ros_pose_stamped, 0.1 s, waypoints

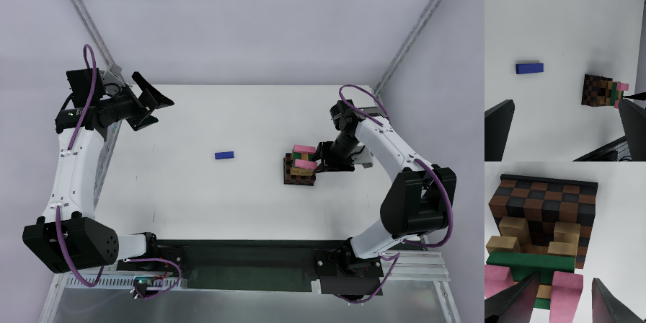R 291 -224 119, -1 5 -100, -100 4 2, 46. L 366 264 299, 75 -42 -51, 11 -68 72, 92. Camera -103 13 852, 48 2 -88, 2 -100 -1
right_pose: {position: {x: 0.2912, y: -0.2244, z: 0.1195}, orientation: {x: -0.693, y: 0.721, z: 0.024, w: 0.014}}
right_gripper: {position: 0.0463}
left_pose: {position: {x: 0.3663, y: 0.2641, z: 0.2988}, orientation: {x: 0.844, y: 0.209, z: 0.360, w: 0.338}}
left_gripper: {position: 0.0916}

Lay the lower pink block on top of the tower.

right_pose: {position: {x: 0.2910, y: -0.2277, z: 0.1351}, orientation: {x: -0.691, y: 0.722, z: 0.021, w: 0.016}}
right_gripper: {position: 0.0469}
left_pose: {position: {x: 0.3664, y: 0.2641, z: 0.2993}, orientation: {x: 0.844, y: 0.208, z: 0.360, w: 0.338}}
